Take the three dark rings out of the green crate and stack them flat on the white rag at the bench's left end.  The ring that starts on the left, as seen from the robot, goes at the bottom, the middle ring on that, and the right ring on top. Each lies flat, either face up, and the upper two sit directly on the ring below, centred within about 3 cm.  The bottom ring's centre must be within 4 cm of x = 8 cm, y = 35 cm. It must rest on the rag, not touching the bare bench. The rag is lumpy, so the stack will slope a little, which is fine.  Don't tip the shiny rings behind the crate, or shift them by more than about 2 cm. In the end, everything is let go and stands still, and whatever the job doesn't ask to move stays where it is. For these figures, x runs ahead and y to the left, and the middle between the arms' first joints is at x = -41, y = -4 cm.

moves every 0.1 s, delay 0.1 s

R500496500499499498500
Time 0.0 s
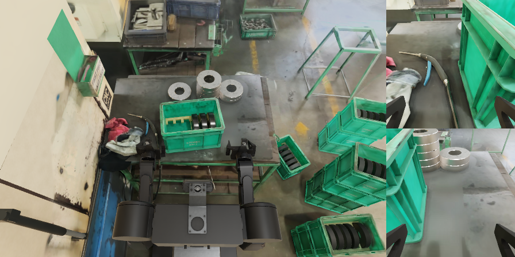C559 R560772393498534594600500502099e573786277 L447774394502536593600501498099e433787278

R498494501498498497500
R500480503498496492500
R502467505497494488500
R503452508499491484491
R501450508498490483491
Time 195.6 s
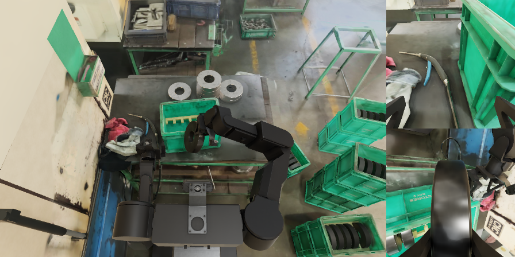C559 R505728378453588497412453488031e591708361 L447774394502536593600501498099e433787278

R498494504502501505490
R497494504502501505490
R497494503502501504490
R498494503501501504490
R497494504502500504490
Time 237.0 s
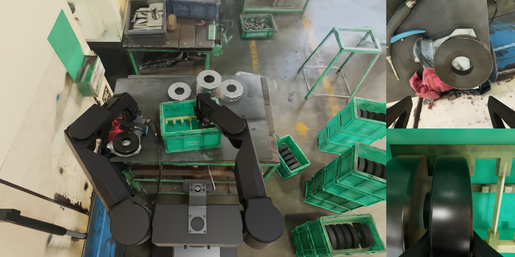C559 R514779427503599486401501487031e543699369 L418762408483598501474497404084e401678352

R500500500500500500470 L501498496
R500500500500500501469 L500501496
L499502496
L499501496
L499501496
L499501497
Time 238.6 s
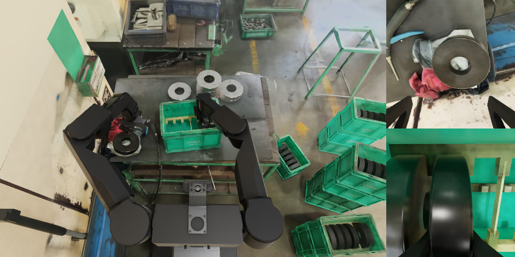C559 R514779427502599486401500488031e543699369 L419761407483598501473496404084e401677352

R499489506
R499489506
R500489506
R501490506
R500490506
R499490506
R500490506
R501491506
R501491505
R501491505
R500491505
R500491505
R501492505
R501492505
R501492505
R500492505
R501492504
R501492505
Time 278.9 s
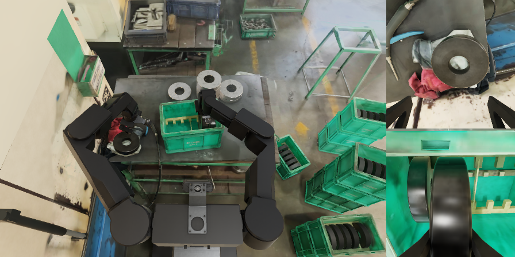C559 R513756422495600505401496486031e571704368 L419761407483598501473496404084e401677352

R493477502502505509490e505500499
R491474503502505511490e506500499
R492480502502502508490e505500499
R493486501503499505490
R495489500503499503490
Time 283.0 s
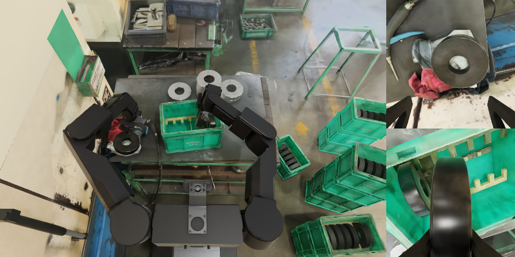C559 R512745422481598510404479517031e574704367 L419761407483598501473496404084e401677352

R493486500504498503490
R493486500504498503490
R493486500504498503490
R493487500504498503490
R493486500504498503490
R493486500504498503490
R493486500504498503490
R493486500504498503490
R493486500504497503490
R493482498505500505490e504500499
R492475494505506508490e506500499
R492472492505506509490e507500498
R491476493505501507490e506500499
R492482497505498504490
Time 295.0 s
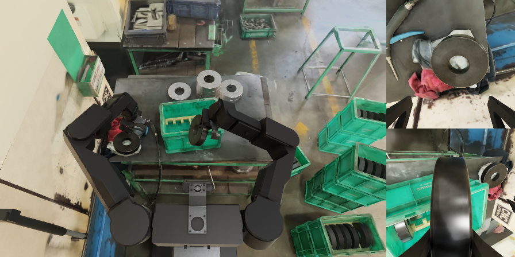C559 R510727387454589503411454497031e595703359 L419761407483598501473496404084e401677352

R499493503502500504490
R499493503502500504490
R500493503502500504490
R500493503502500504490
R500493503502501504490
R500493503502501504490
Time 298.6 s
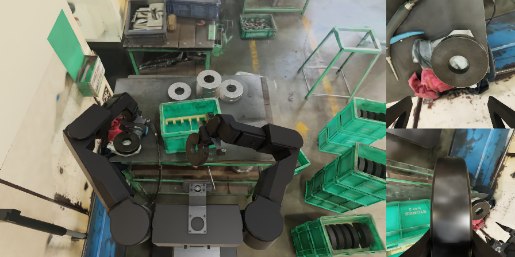C559 R508728364455588488416453472031e598703358 L419761407483598501473496404084e401677352

R498497506500502505490
R498497506500502504490
R498497506500502504490
R498497506500502504490
R498497506500502504490
R498497506500501504490
R499497506500501505490
R499497506500502504490
R498497505500502504490
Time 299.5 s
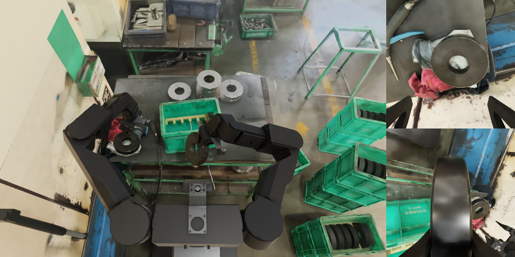C559 R508728365454588488416453472031e598703358 L419761407483598501473496404084e401677352

R498497505500502504490
R498497505501501504490
R498497505501501505490
R498497505501501504490 L501499501e500501500
R498497505500502504490 L506499504501501498500e500503501
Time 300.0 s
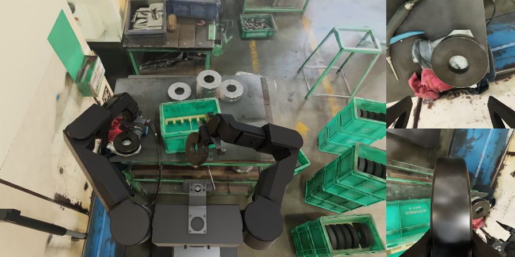C559 R508728365454588488416453472031e598703358 L419761407482598501473496404084e400677352

R498497505500502504490 L515498509502502495500e500506502
R498497505500501504490 L522497513504503493500e500510503
R498497505501501504490 L528500515505502491500e500514504
R498497505500502504490 L532498517505503490500e501517505
R498497505500502504490 L536495520506503489500e502519506
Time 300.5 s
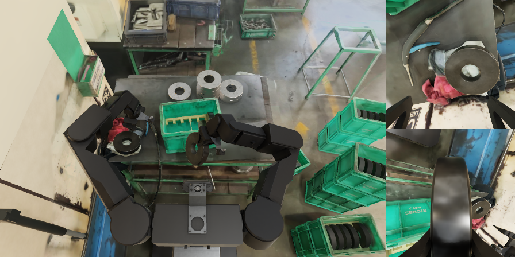C559 R508728365455588488416453473031e598703358 L426758412493599508470505405084e399681352

R498497505501501505490 L541491521507503486500e503522506
R498497505501501505490 L541490522508503485500e502524505
R498497505500501504490 L539488520507501484500e502527505
R498497504500501504490 L536487520507500484500e502529504
R498497505500502504490 L532486520507500483500e502530503
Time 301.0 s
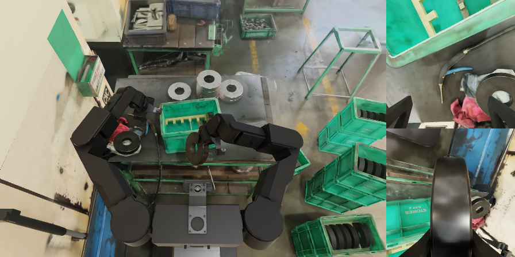C559 R508728365454588488416453472031e598703358 L443751422517596522471526408084e399691353

R498497505500502504490 L527485518506499482500e502531502
R498497505500501504490 L521485517506497482500e502532501
R499497505501501504490 L516487516505496482500e502533499
R499497505501502504490 L511489514504496482500e503533499
R498497505500502504490 L507492513504495483500e503532498
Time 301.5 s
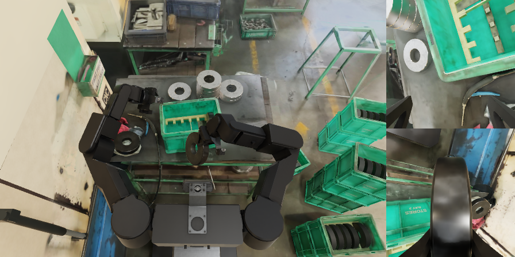C559 R508728365455588488416453473031e598703358 L452742432542584535485544412084e398705352

R498497505500501505490 L503494511503495484500e503530497
R498497505501501505490 L499497509502495486500e504528497
R498497505500501504490 L497498508501495487500e504526497
R498497504500501504490 L497501506500496489500e505523497
R498497505500502504490 L498504504500496491500e504520497
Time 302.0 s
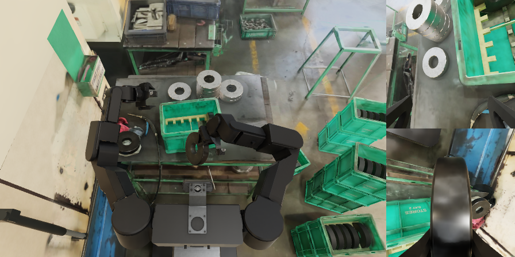C559 R508728365454588488416453472031e598703358 L450736437557569545504551414084e398717350

R498497505500502504490 L499505503500497493500e504516498
R498497505500501504490 L501507501499499495500e503511499
R498497505501501505490 L505505500e504506501
R498497505501502504490 L506506500
R498497505500502504490 L506506500
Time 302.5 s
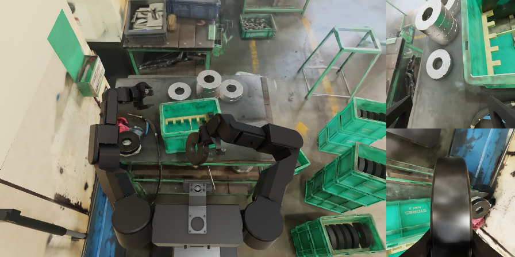C559 R508728365454588488416453473031e598703358 L448736438561564547512552415084e399721349

R498497504500501504490 L505507500
R498497504500501505490 L505507500
R498497504500501505490 L503506500
R498497504500501504490 L502504500
R498497504500501504490
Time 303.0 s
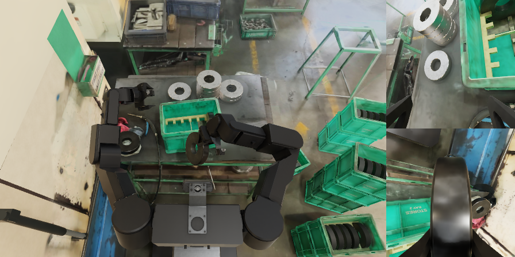C559 R508728365455588489416453473031e598703358 L449737438561564546512551414084e399722350

R498497504500501505490
R498497505500501505490
R498497504500501504490
R498497504500501504490
R498497505500501504490
R498497505500501504490
R498497505500502504490 L502500496499499499500
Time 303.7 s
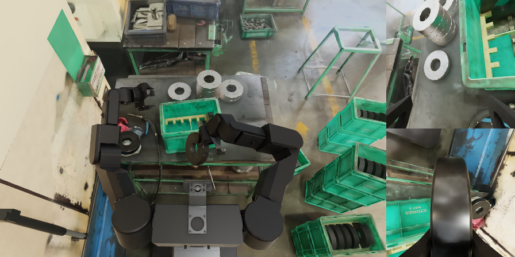C559 R508728365455588488416453472031e598703358 L449738438561564546512550414084e400723349

R498497505500502504490 L504499492498499499500
R498497505501501504490 L514498481496500494500
R498497505501501505490e507497496 L519495474494499493500e491513487
R498497505500502504490e508494496 L520498470494498494500e484509483
R502495507501502502490 L514503465493498498500
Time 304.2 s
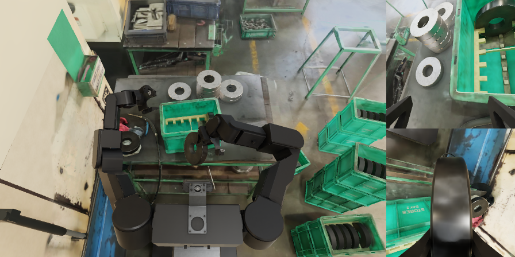C559 R507728365453588488417452473031e598702357 L455736431566561543521541411084e400729347

R501496507501502504490 L509503465493498497500
R500496507501502504490 L514502465493499497500
R499496505500501504490e506500497 L518498464494499495500
R499496505500501504490e506498496 L518498462494499495500
R501495507501501503490 L510500473497501498500
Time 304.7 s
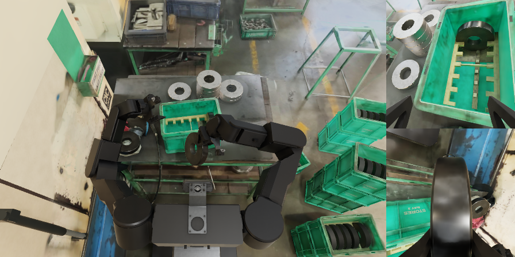C559 R507728365454588488416453473031e599699357 L463737416570560539531524408084e394734338

R500496507501502504490 L511498473497501498500
R499496507501502504490 L514495470493498495500
R499496506500502504490 L518498460493499494500
R499496505500501504490 L511499473497500497500
R499496506500501504490 L511498472497501497500
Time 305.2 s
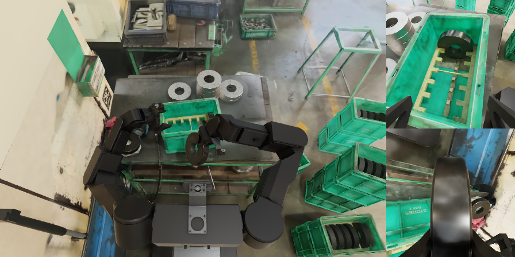C559 R508728365454588489416453473031e599697357 L471738403574558534535510407084e391740332

R499496506500501504490 L512493471494498494500
R499496506500502504490 L518496461493499493500
R499496506500502504490e505501497 L511497473496500497500
R499496506501502504490e505500497 L511495472497501497500e494501490
R500494507501501504490 L513492471494498494500
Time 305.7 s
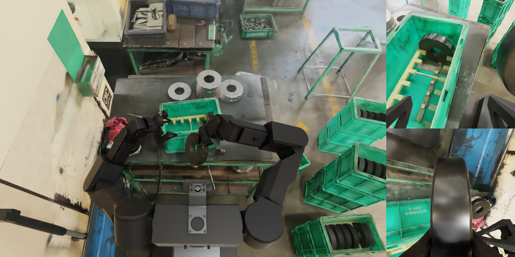C559 R508728365454588488416453473031e600696357 L477737392578555531540496408084e391745326

R499494507501501505490 L514497466495500495500
R499495507500501504490 L514499468496501496500
R499495506500502504490 L512495475496500496500
R499495507501502504490 L511494477497501496500
R498495506500501505490 L509495482498502497500
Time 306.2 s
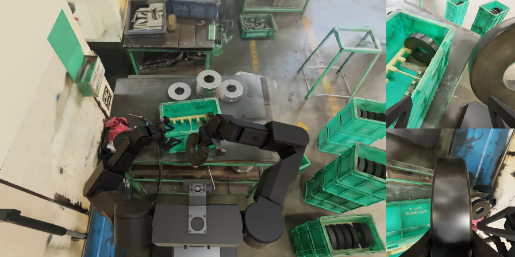C559 R508728365455588488416453473031e600695356 L482737381580552530544484412084e390748322

R498495506500501505490 L509497484498502497500
R498495506500502504490 L508496486498501497500
R499495507500502504490 L507497486498501497500
R498495506500501505490 L507496487499502498500
R498495506501501505490 L507496488499502498500
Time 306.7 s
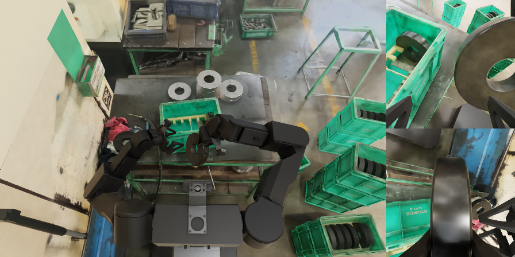C559 R508728365455588488416453473031e600695356 L484737377581550529544479413084e391750321

R498495506500502504490e504502497 L507496488499501498500
R498495506500501504490e504502497 L506497487498501498500
R499494507500501504490 L505497490
R499495508501502505490 L504497493
R499495509501502505490 L503497495
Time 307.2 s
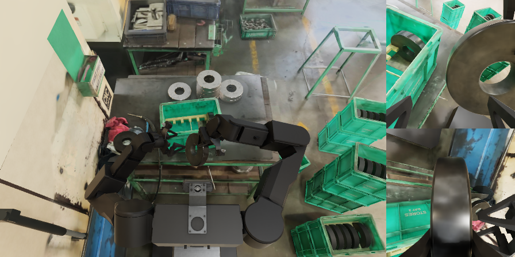C559 R508728364455588487416453472031e600694356 L486736374582549529544476414084e391752320

R499495508501502505490 L502497495
R499495508501502504490 L502498495
R499495508501502504490 L502498495
R499495508501502505490 L501498496
R498495507501502505490 L501499497
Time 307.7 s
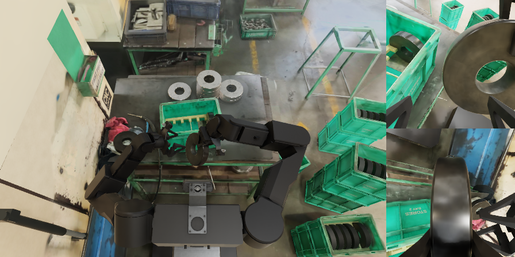C559 R508728364455588488416453473031e600694356 L487736373583549528544476413084e391752320

R498495507500502504490
R498495507500501505490
R498495507501501505490
R498495507501502505490
R499496507500502504490
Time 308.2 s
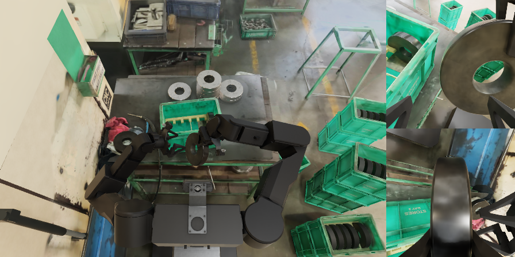C559 R508728364455588488416453472031e600694356 L487735373583548528543476413084e391752320

R498495507500501505490
R498495507500501505490
R499496507501502504490
R499496508500502504490
R498495507500502504490
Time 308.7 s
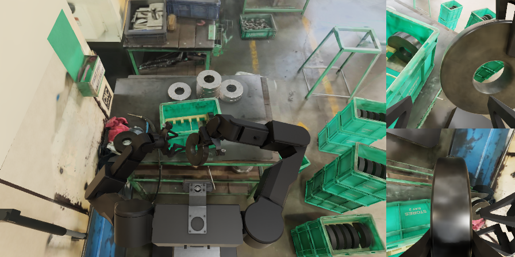C559 R508728364455588488416453472031e600694356 L487735373583548528543476413084e391752320

R498495508501502505490
R498495507501502505490
R498495507501501505490
R498495507500501505490
R498495507500502505490
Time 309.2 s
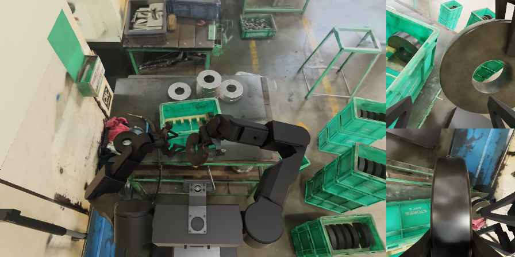C559 R508728365455588488416453472031e600694356 L487735373583548528543476413084e391752320

R499495507501502504490
R498495507500502504490
R498495507501501505490
R498495507501501505490
R498495507500502505490 L504500500
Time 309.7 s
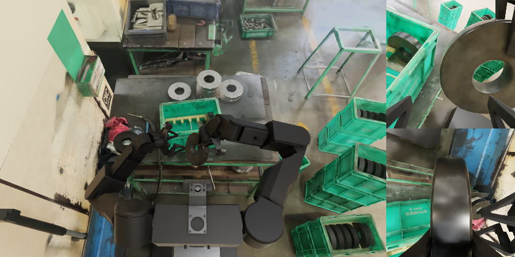C559 R508728364455588488416453473031e600694356 L487735373583548528543476413084e392752320

R498495507500502504490 L509501500
R498495507500502504490 L518501501
R498495507501501505490 L525502501
R498495507501501505490 L519499500
R498495507501501505490 L515499503
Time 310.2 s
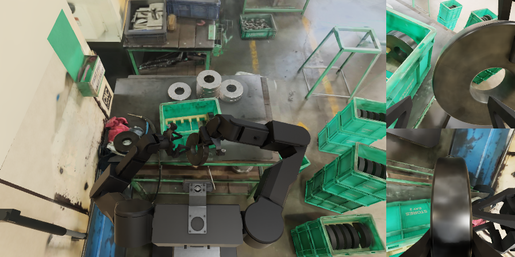C559 R508728365455588488416453473031e600694356 L492738372583548527543473414084e396755322

R498495507500502504490 L513500507503500500500
R498495507500502504490 L516500506
R498495507500502504490 L513500508
R497495507501501505490 L509500510
R497495507501501505490 L508499510
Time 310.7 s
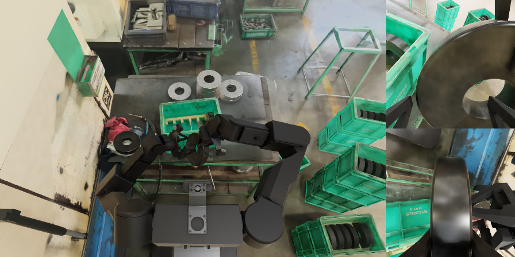C559 R508728365455588488416453473031e600694356 L498740372584548526542473413084e400757324

R498495507501501505490 L508499510
R498495507500502505490 L507499509
R498495507500502504490 L507498509
R498495507500502504490 L506498509
R497495507501501505490 L505497508
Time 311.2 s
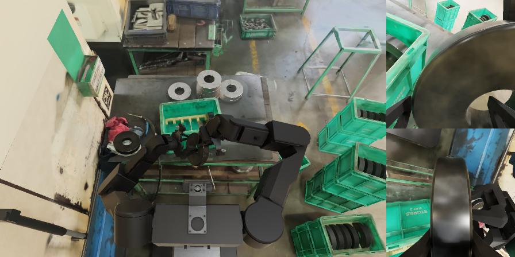C559 R508728365455588488416453473031e600694356 L501741373584548526542473413084e402758326

R497495507501501505490 L503496507
R498495507500501505490 L501496507503499500460
R498495507500502504490 L501496507503499500460
R498495507501502504490 L501497507502499501460
R498495508501502505490 L502496504502500501460
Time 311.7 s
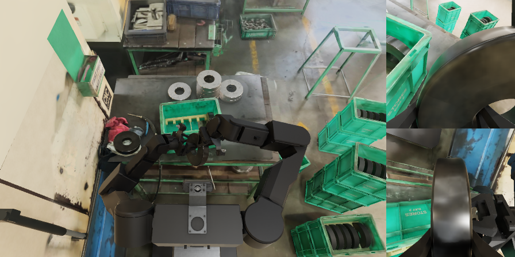C559 R508729364456589487416454472031e600694356 L502742374584548527543473414054e403758326

R495491512502503508490e504513498 L500493504503500500460
R496492510501502507490 L500494504502500500460
R496495508500502506490 L500499501501500500460
R496496508500502506490 L501500501
R496496508500502506490
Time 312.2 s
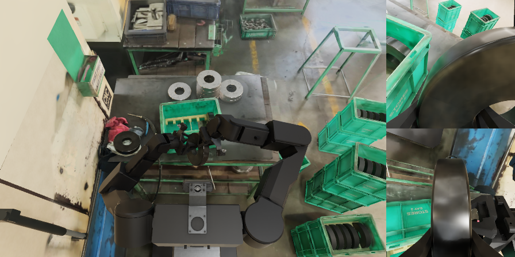C559 R509728364456589488415454472032e601693356 L502741375583548527543475413053e403757327

R496496508500502506490
R496496508500502506490
R496496507500502506490
R496496507500502506490
R496496507500502506490
R496496507500502506490
R496496507500502506490
R496496507500502506490
R496496507500502506490
R496496507500502506490
R496496507500502506490
R497498506499502507490 L500497500499500502490
R499500505498501509490 L500495501499500504490
R500502504497501510490 L500493502500500505490
R501506501495501509490 L501493501500500504490
R501508500495501508490 L501493501500500504490
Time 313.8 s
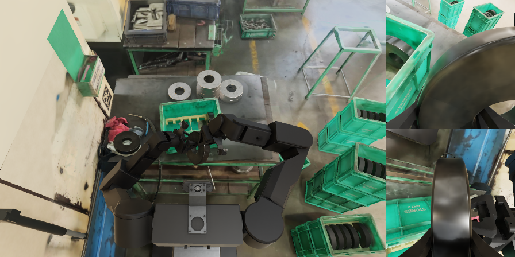C559 R509727365451587489418450472031e603695354 L502740376581553527544477413053e404755331

R501509499495500508490 L500492501500500505490e496482515
R501511497494500508490 L500492500500500505490e493479516
R500512496493500507490 L497492500500500506490
R498512495494500505490 L496494499500500503490
R498512496495500504490 L496494499
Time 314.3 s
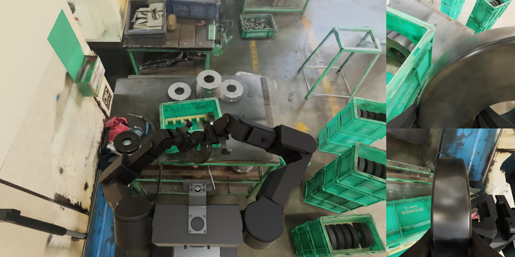C559 R512727366445583488421444474031e607700351 L503740376575561526546479414053e404750336

R498511496495499503490 L496494499
R497511496495499503490 L496494499
R497511497495500503490 L496493499
R498511497495500503490 L498493499
R498509497496500502490 L499492499
R499507498497500501490 L499491501
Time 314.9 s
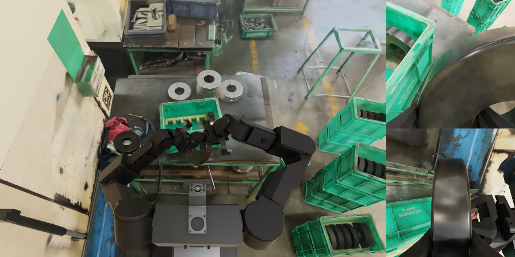C559 R511729366443581486423441475031e608702351 L502741376574563525547479414053e404750336

R500506498 L500491501
R500506498 L500491501
R500506498 L501491500
R500506498 L501492500
R500505498 L501492500
R500504499 L501493501
R500504499 L501493500
R500504499 L501493500
R500504499 L501493501
R500504499 L501493501
R500504499 L501493500
R500503499 L501493500
R500502499 L501493500
L501493500
L501493500
R500501499500500500540 L501493500
R500501499500500500540 L501493500
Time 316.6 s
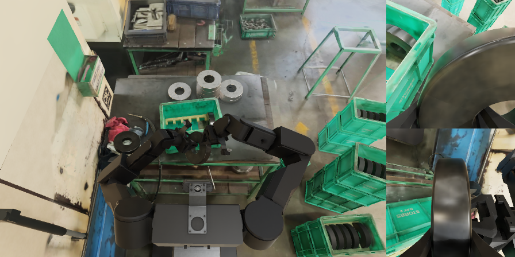C559 R511729366441580486424440475033e608703351 L501741376574563525547479414053e403749336

R500501500500500500539 L501493500
R500500500500500500518 L502493500
L502493500
L502493500
L502493500
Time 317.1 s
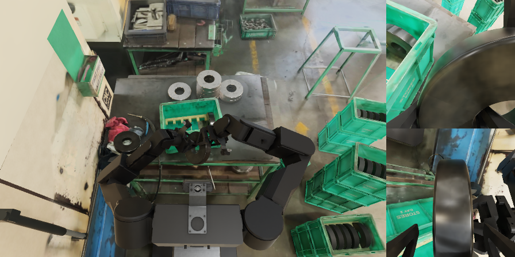C559 R511729366441580485424440475073e608704351 L501741376574563525547479414053e403749336

L502492500
R502496501 L502493500
R505493501 L502493500
R511485505 L502492500
R516479507 L502492500
R518475514503503499500 L502493500
R520474518504504498500 L502493500
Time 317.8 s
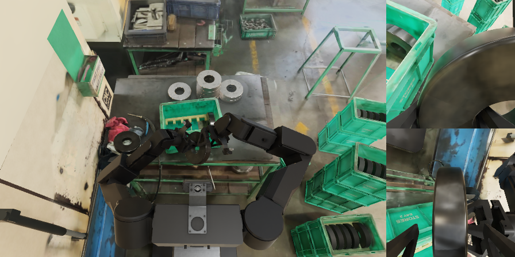C559 R513726364443580480424439475073e608701350 L501741376574563525547479414053e403749336

R517479520503503496500 L502493500
R515483523503504495500 L502493500
R512492533503505490493 L502493500
R510498541503505486493e486454505 L502493500
R505500544502506485490e477449509 L502493500
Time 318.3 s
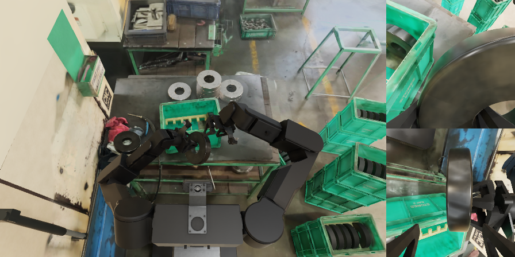C559 R519720374450585484418448476068e608690350 L501741376574563525547479414053e403749336

R500501542502504484494 L502492500
R499503536502503487500 L502493500
R500504536501504487494 L502493500
R503502539502504485494e463462508 L502493500
R501499537503504487500e462460505 L502492500
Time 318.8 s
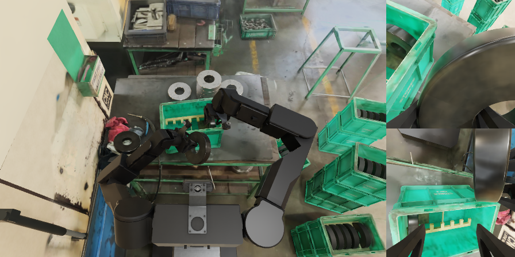C559 R519724390472595484407469479056e595675356 L501741376574563525547479414053e403749336

R504500537504504487495 L502493500
R506508538502504488495 L502492500
R505512535501504489500 L502492500
R504514534502504491500e464489506 L502493500
R507518533502503492500e465491506 L502492500
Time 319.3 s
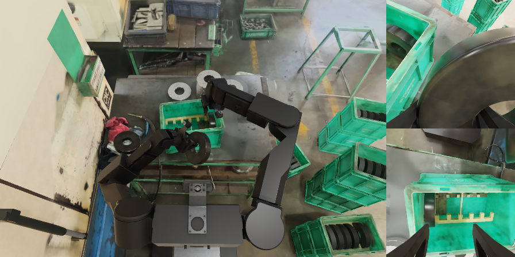C559 R519729406489598485403487482049e578666360 L501741376574563525547479414053e403749336

R512518535503504490500 L502492500
R508505526504503494500 L502492500
R507510524502503495494 L502493500
R507520525501502493494e470510507 L502492500
R507530530501503492500e462518510 L502493501
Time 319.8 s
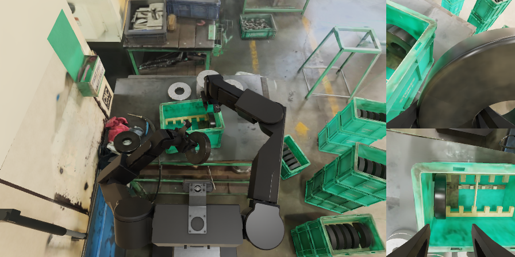C559 R522736418500599487401498484045e566667363 L501741376574563525547479414053e403749336

R505519518500502494500 L502492500
R507519517501503495500 L502493501
R510524519502502495500 L502493501
R506521514501502496500 L502493501
R504524506 L502493501
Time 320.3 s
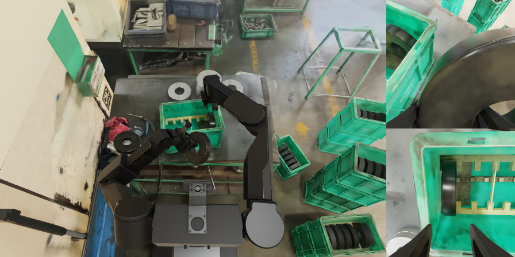C559 R524748427507599488401506487043e554674367 L501741376574563525547479414053e403749336

R504520507 L502493501
R506520506 L502493501
R504520503 L502493501
R503516502 L502493501
R502512502 L502493501
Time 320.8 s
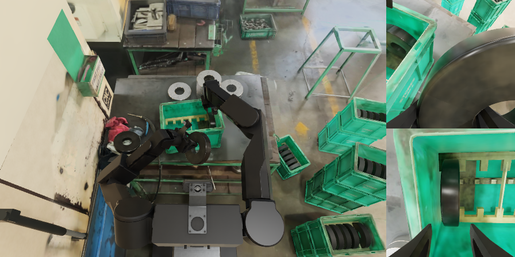C559 R525757429508599486401506487043e552682368 L501741376574563525547479414053e403749336

R503510501 L502492501
R503509501 L502493501
R503508501e501510501 L502493501
R503508502e501511501 L502493501
R499510500 L502493501
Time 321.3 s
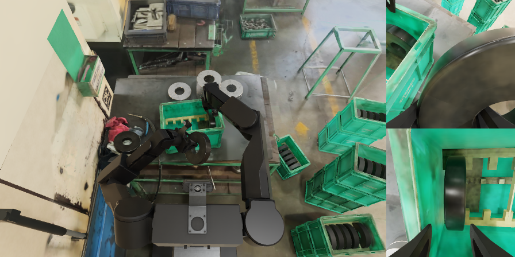C559 R526762429510599488401509487043e551685369 L501741376574563525547479414053e403749336

R502507501 L502493501
R502502502 L502493501
L502493501
R501500502 L502493501
L502493501
L502493501
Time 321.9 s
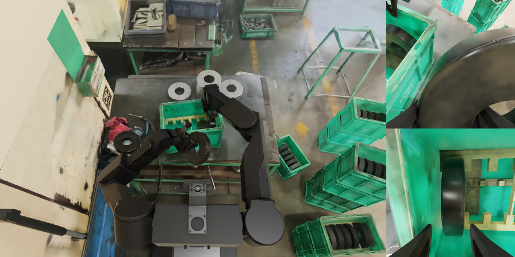C559 R526764429510599487401508487043e551687369 L501741376574563525547479414053e403749336

L502493501
L502493501
L502493501
L502493501
L502493501
L502493501
L502493501
L502493501
L501492502502501499490
L500492504
L497492508501500501490
L494493512501499502490e491479509
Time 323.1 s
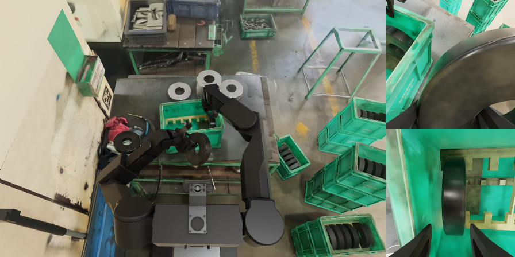C559 R526764429510599487401508487043e552687369 L501741375574563524545480413053e402748336

L491493515502500504490e486473510
L487495516502501507490
L485497518501501507490
L483497519501502508490
L477496523502502510490e484463509
